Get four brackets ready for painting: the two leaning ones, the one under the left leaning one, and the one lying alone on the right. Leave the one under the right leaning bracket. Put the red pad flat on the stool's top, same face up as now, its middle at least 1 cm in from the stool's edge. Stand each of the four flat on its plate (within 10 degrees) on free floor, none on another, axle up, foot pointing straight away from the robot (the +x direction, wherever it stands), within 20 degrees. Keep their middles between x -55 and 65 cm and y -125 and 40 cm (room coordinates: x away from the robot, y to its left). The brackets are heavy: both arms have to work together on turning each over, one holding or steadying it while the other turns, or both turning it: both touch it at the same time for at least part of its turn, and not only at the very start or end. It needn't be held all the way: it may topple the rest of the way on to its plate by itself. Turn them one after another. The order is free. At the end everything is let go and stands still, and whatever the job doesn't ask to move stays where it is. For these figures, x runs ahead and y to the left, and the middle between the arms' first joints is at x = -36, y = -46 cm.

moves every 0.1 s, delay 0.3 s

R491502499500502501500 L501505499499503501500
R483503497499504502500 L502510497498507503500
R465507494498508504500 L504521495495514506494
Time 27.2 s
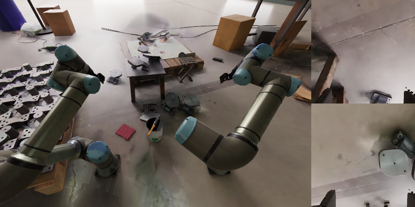C545 R621628433502587549400504496088 L402628430499586551400500498087

R454508492497510506500 L506528493494519508494
R438512490497513508494 L507538491492525509488
R432512489497515509494 L508542489491528509494
R426514488496517509491 L508544489491531509489
R426514488496517508500 L509544489491532509494
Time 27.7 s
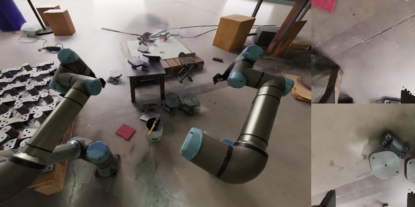C545 R610631432502588547400499505088 L403634428501589547401494513082

R427515488496517508494 L509544489492532508489
R427514488496517508500 L509544489492532507493
R427515488496517508494 L509545488493532505489
R426515489496517508500 L509545488493533504494
R427518488496519508493 L509545488494533503489
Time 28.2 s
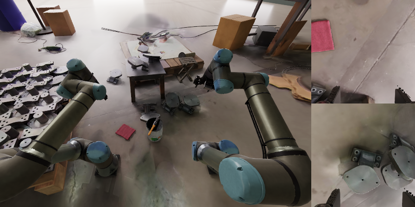C545 R575637426501591541406486533077 L407656423508595530423486562067

R428519487495520508500 L509544489494533503494
R429523486495521508492 L509544489494533501488
R430524486495521508500 L509544489494533500494
R431528485495522508492 L508544489495533499489
R432529485495522508500 L508544488496533499494
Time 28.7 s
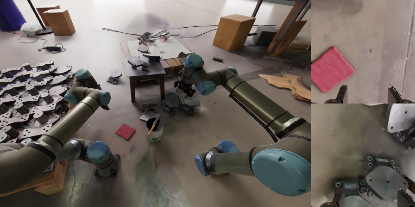C545 R545645420500594534420479557068 L411674418513598516460490591053

R434533484495523508492 L508544488496533497489
R435535484494524508500 L509544488496533496494
R437538483494526507492 L508539490496530496490
R438540482493526507495 L507535491497527496495
R440543481493527506491 L506526494498519496494
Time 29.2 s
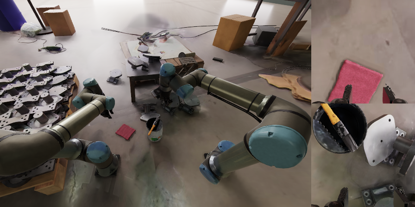C545 R511659412498597526451477584058 L415696412519598498517498599038

R441545481493527506495 L504520495499514497500
R443548481493528505490 L502509498499506499500
R445549481493528505495 L501504499
R448551480493529505490
R449553480493529504495
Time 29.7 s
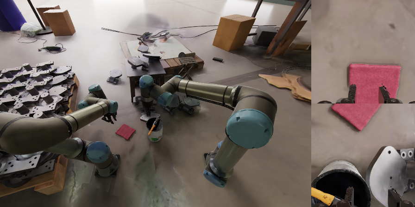C545 R484679404498599516493484598046 L418709409522597488548500587030

R455550481493527503492
R461545484493524502500
R473533488495518502495
R480524491497513501500
R489511496499506501500
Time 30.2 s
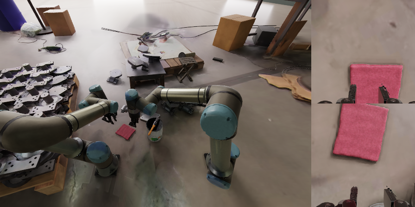C545 R462702395497600506537496593034 L418709408522597487550501587030

R494505498
hold
hold
hold
R500507500 L499507501501500501500
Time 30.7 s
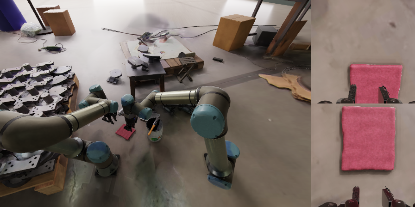C545 R455710392496600503550500587031 L418709409522597487550501587030

R499514500 L498514501502500503500
R499527500 L497528501504500506500
R498535500 L496536502505501508500
R499542499 L496543503505501510500
R498542499 L495543503505501510500
R499534500 L496535502504500508500
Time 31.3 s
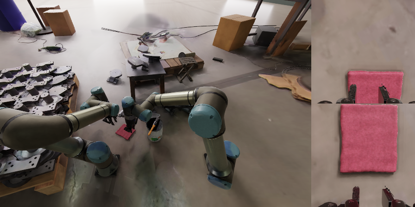C545 R455716392495600503550500587031 L417716409518598490550500587030

R499525500 L497526501503500506500
R499512500 L499513500502500503500
R500505500 L499506499
hold
hold
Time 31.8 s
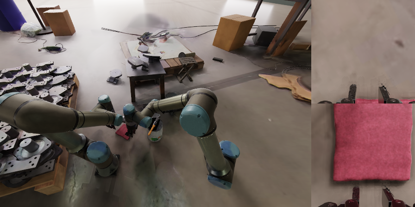C545 R454731392495600503550500587031 L416731411505600497550500586030

hold
R500504500 L500504499
R500509501 L500509499
R500511501 L500511499
R500510501 L500509499
R500506500 L500506500
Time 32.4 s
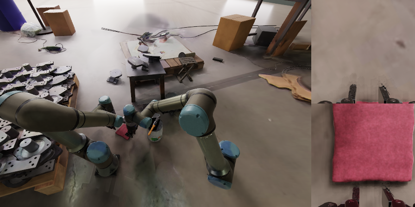C545 R454732392495600503550500587031 L416732411504600498550500586030

R500505500 L500504500
R501503500 L500502500
R501502500
hold
hold
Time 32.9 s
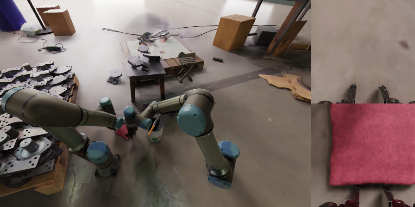C545 R454736392495600503550500587031 L416735411504600498550500586030

hold
R498500501 L501501499
R496500502 L503500498
R496500503 L504500497
R496500502 L504500498
R497500501 L503500498
R497500501 L502500499
L502500499
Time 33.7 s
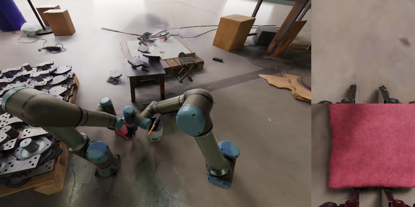C545 R453736393495600503550500587031 L416736410504600498550500586030

R498500501 L502500499
R498500501 L502500499
R497500501 L502500499
R497498501 L502498499
R497496501 L503497499
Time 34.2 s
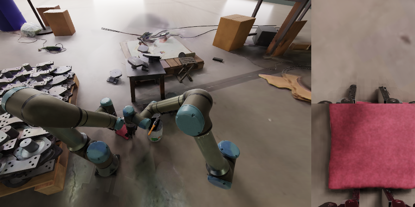C545 R453736393496600503550500587031 L417736410504600498550500586030

R497492501 L503493499
R497489501 L503491500
R496484502 L502487500
R496482502 L503486500
R496482502 L503485500
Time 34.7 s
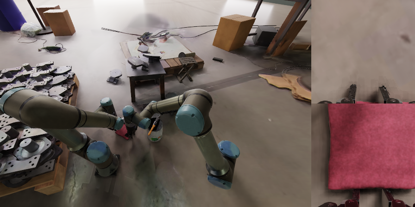C545 R453736393497600502550500587031 L417735410504600498550500586030

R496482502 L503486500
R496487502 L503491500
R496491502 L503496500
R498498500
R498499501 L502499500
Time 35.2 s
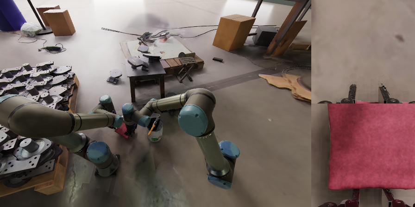C545 R452730393496600502550500587031 L418729409504600498550500586030

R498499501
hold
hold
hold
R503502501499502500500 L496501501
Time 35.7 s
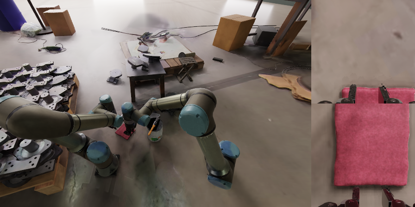C545 R451728394495600503550500587031 L418728409504600498550500586030

R507503502 L492502502499501500500
R509507503 L490507503
R509509503 L491511504
R505511502 L495513502
R503513501 L497513500
R500512500 L499511500
R501510500 L500510500
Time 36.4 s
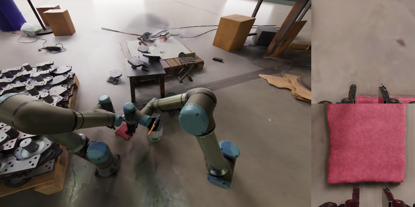C545 R454731395495600502552501586031 L415731410504600497551500586030

R501508500 L500507500
R501507500 L500506500
R500505500 L499504500
R500504500 L499503500
hold
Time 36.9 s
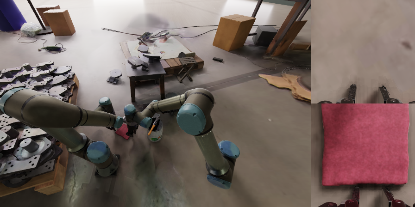C545 R454735395495600502552501586031 L415735410504600497551501586030

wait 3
R500500500 L501501500
R498500501 L502501499
R497500502 L504500498
R496500502 L504500498
R497500501 L504500498
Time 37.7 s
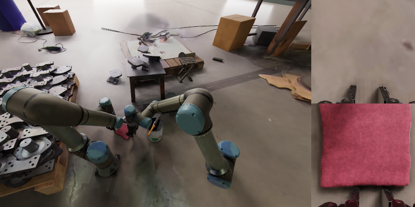C545 R454736395495600502552501586031 L415736410504600497551501586030

R498500501 L502500499
R498500501 L502500499
R498500501 L502500499
R498500501 L503500499
R498500501 L503499499
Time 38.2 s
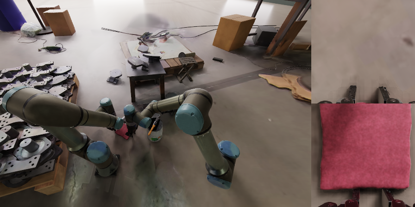C545 R453736396496600502552501586031 L416736410504600497551501586030

R498500501 L503499499
R498500501 L503500499
R498500501 L503500499
R498500501 L503500499
R498500501 L502500499
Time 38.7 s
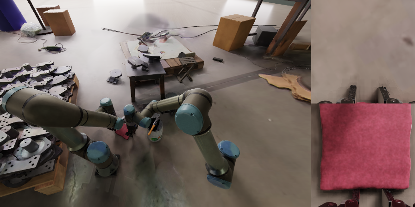C545 R453736396496600502552501586031 L416736410504600497551501586030

R498500501 L502500499
R498500501 L502500499
R498500501 L503500499
R498500501 L503500499
R498500501 L503500499
R498500501 L503500499
R498500501 L503500499
R498500501 L502500499
R498499501 L502499499
R498498501 L502498499
R498495501 L503495499
R498492501 L503492500
R498487501 L503488500
R497482502 L503486500
R496481502 L503485500
R496482502 L503486500
R496487502 L503491500
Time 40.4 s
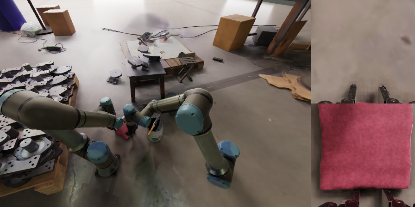C545 R454734395496600501552501586031 L416733409504600497551501586030

R496492502 L503496500
R496495502 L503499500
R496495502 L503499500
R496495502 L503499499
R496495502 L503500500
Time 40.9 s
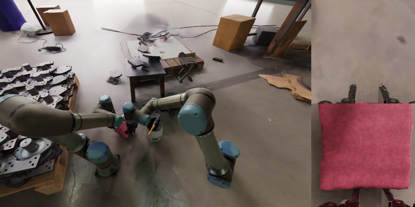C545 R453731395497600501552501586031 L416729409504600497551501586030

R496495502 L503500500
R496495502 L503500500
R496495502 L503499499
R496495502 L503499499
R496495502 L503499499
R496495502 L503500499
R496495502 L503500499
R496490503 L503495500
R496486503 L503490500
R499479506 L505483503500499499500
R501475510501499501500 L507480505
R504470515501498501500 L510475509500497499500
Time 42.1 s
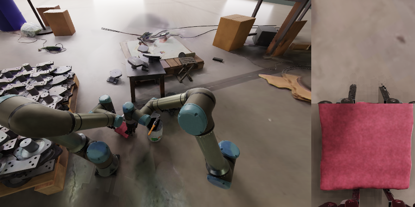C545 R454730395497600501552501586031 L416729409504600497551501586030

R506468518501497501500 L511472510
R508463522501496501500 L514467514500496499500
R509459524501496501500 L515464515500496499500
R511455526501495501500 L517459517500495499500
R512452527501495502500 L517456518500495499500
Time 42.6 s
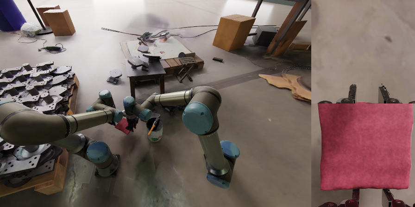C545 R456720400497600501549500587031 L419719413504600497548501588030

R514450530501495502500 L519455520500495499500
R515450531501495502500 L519455521500495499500
R516453532501495501500 L521457523500495499500
R517454533501494501500 L522458523500495499500
R518457535501494501500 L524461526499495499500
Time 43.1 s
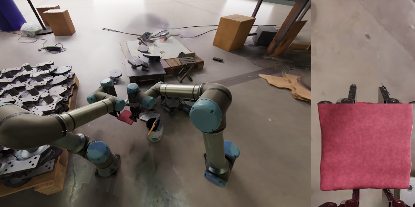C545 R463701411497600501542500591031 L425700421504600498541500591030

R519458537501494502500 L525462527500495499500
R520461539500495502500 L526465529499495499500
R521463539500495502500 L527467529500495499500
R516473530501496501500 L522476523500496499500
R510482520501497501500 L516485515
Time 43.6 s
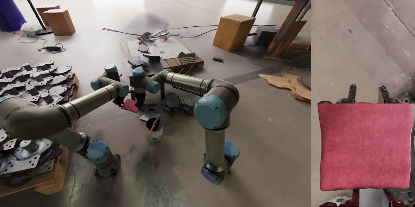C545 R471685425497600501535500594031 L433684432504600498534501594030

R505488513 L511491509500499499500
R505488513500498501500 L511491510499499499500
R505489512 L512492509
R505490513501498501500 L512491509500498499500
R504491512 L511492508
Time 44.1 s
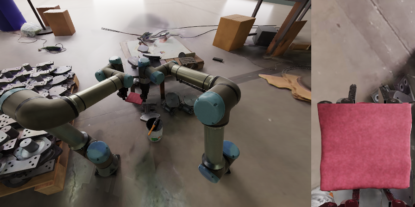C545 R479674438496600501529500596031 L440674442504600499528500596030

R504491513501498501500 L512492509
R505490513 L512492510499499499500
R505490513500498501500 L512492510
R505491513 L512492510
R505491513500498501500 L512492509500499499500
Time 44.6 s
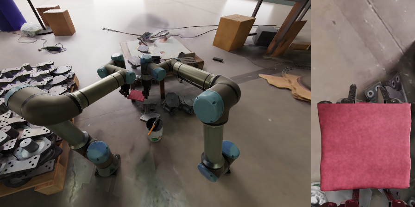C545 R483671443496600501527500596031 L444670446504600499525500597030

R505491513 L513492509
R504492512500498501500 L512492509500498499500
R504492512 L512492510
R504492513500498501500 L512492509
R505491513 L513492510500499499500
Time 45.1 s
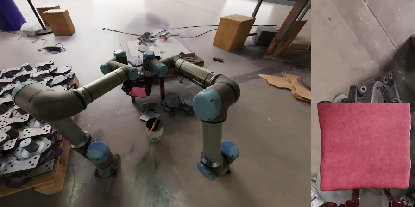C545 R486667449496600500525500597031 L447667451505600498523500597030

R505491513501498501500 L513492509
R505491513 L513492510500498499500
R505491513501498501500 L512492510
R504491512 L512493509
R504492511500498501500 L512493509500499499500
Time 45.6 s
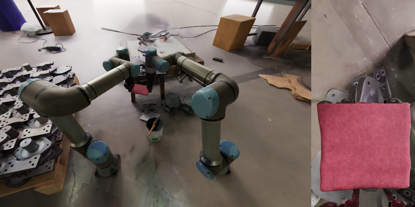C545 R489665454496600500523501597031 L450665455505600499521500598030

R504492512 L512493509
R505492513500498501500 L513492510500499499500
R505492513 L513492510500499500500
R505492513500498501500 L513492509
R504491513 L513492510500499499500
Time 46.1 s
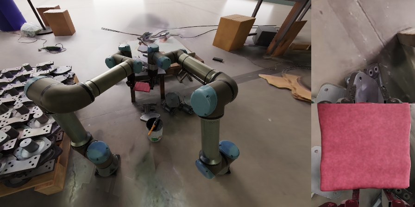C545 R493661460496600501520500598031 L454661460505600499518500598030

R504492511500498501500 L512492509499499499500
R504492511 L513492509
R504492511500497501500 L512492509500499499500
R504492513 L513492509500499499500
R504492513 L513492509
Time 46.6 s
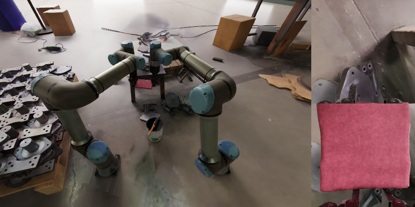C545 R497658466496600500518500598031 L458658465504600499516500599030

R505492513501499501500 L513492510500499499500
R505492512501498501500 L513493510500499499500
R504492511 L513493509
R504493511500498501500 L513493509500499499500
R504493512 L513493509
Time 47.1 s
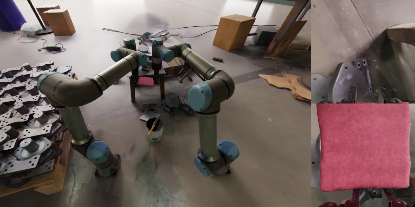C545 R500655472496600500515500599031 L461655470504600499514500599030

R505493513 L514493510500498499500
R505493513500498501500 L514493510
R505493513 L514494510
R504493512 L514494510
R503494511 L513494509500499499500
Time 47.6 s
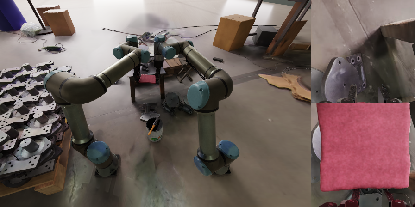C545 R504652477496600500513500599031 L465652474504600499511500599030

R504494511500499501500 L513494510
R504495512 L513495510
R505495513500498501500 L514495511
R505495513 L514496511500499499500
R505495513 L515495511
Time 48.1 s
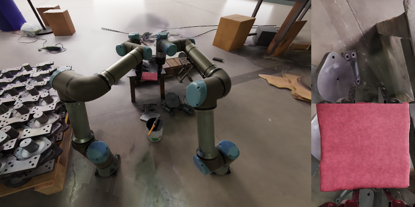C545 R507650483496600500511500599031 L468650479505600499509500600030

R505495512500499501500 L515495511
R503496511 L514496509
R504497511 L514497510
R504497512 L514497510
R505497513500499501500 L515497512499500499500
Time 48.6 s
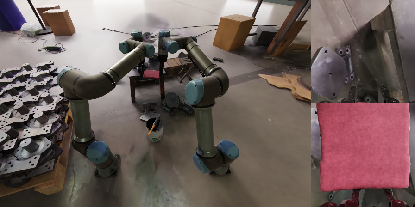C545 R511648489496600500510500599031 L472649484505600500508500600030

R504497513 L515497512
R505497512 L515498512
R505497512 L515497511500500499500
R503498510500499501500 L513498509
R503498511 L514498510
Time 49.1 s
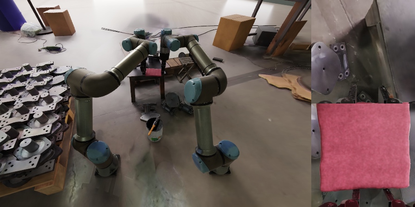C545 R515647494496600500509500600031 L476647490504600499507501600030

R504499511 L514499511
R505499513 L515499512
R505500512 L515500512
R505499513 L515500512
R505499512 L516500512
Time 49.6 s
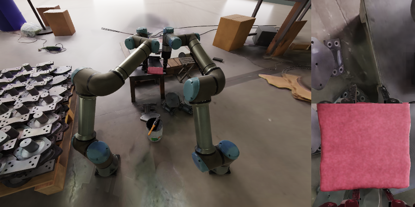C545 R518647500496600500508500600031 L480647496505600499507501600030

R502499510 L513499509
R503500509 L514500509
R503500510 L514500510
R505500512 L516500512
R504500513 L515500512
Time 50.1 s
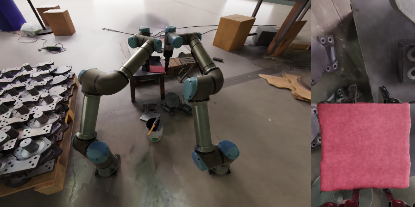C545 R523647506496600500508500600031 L484647502505600499507501600030

R505500513 L516500512
R502500509 L514500508
R503501509 L514501508
R503502510 L514503509
R505503513 L516504512
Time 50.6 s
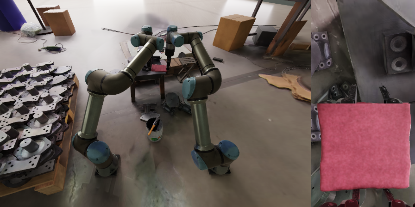C545 R527647512496600500508500600031 L488647508505600499507501600030

R504504512 L515504511
R501502507 L512503506
R499506504 L511506503
R498510503 L510511502
R498513504 L511514503
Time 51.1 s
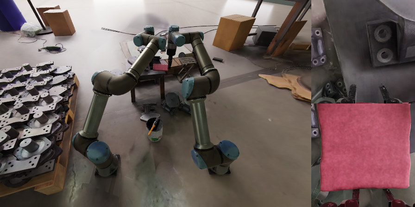C545 R530648517496600500508500600031 L491648512505600499507500600030

R497510502 L509514502
R496510500 L508513500
R495505499 L507508498
R495500499 L507501498
R499497498 L504498498
